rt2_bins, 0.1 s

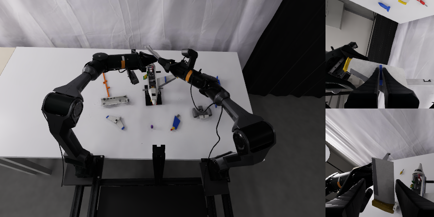R 370 -44 331, 65 74 -15, 47 -55 -69, 53. L 401 8 315, 33 -92 -21, 89 38 -24, 5. Camera -191 -29 918, 49 -1 -87, 2 -100 2

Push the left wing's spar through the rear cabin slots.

0 127 126 128 128 128 128 121 128 128 128 128 128 128 255
